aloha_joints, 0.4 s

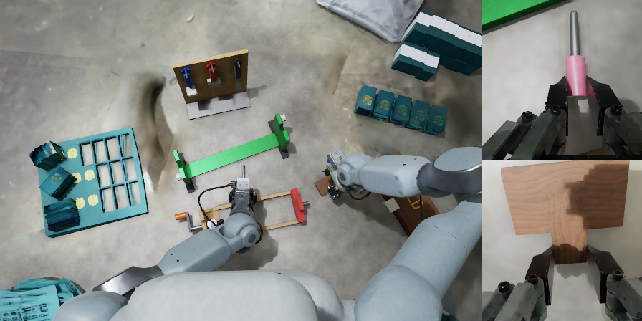R joints 6 46 -108 79 105 -29 12, 304 -349 19, -9 -5 -99, 43 -90 1, 30. L joints 60 -79 31 -76 -51 11 -51, 349 -28 15, 58 -4 -81, -6 -100 1, 17. Camera 126 -12 1329, 23 -1 -97, -3 -100 0
[1.054, -1.378, 0.542, -1.328, -0.885, 0.195, -0.891, 0.16, 0.103, 0.801, -1.884, 1.371, 1.831, -0.500, 0.209, 0.29]

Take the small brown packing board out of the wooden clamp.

[1.051, -1.382, 0.547, -1.317, -0.883, 0.192, -0.888, 0.00, 0.122, 0.825, -1.933, 1.365, 1.860, -0.472, 0.199, 0.00]
